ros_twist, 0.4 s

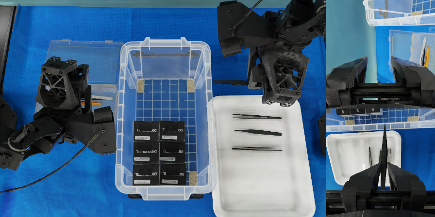R 56 -154 240, -11 22 -97, 99 -2 -12, 10. L 66 152 209, 75 -29 -59, -61 3 -79, 41. Camera -163 -2 766, 30 2 -95, 2 -100 -1

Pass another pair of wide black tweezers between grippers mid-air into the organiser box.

right_twist: {linear: {x: 0.078, y: 0.080, z: 0.035}, angular: {x: 0.00, y: 0.08, z: 0.03}}
right_gripper: {position: 0.000}
left_twist: {linear: {x: 0.030, y: -0.069, z: 0.040}, angular: {x: 0.00, y: -0.35, z: 0.00}}
left_gripper: {position: 0.042}
